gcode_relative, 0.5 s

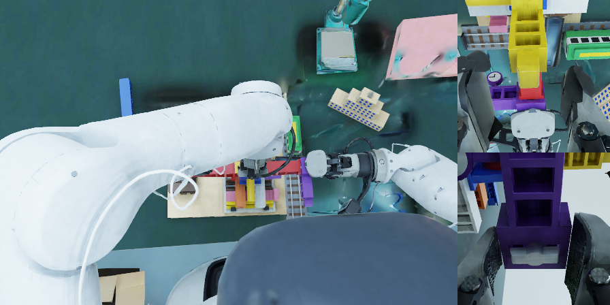R 362 -142 154, 3 100 1, 1 -1 100, 43. L 367 -10 252, 2 -2 -100, 100 -5 2, 42. Camera 170 52 1050, 26 -2 -97, -7 -100 0

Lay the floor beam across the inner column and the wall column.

T1 G91 G1 X0.3 Y-0.3 Z-0.2 A0.8 B11.3 C0.3 S0.0
T2 G91 G1 X0.0 Y0.0 Z0.0 A0.0 B0.0 C0.0 S41.7
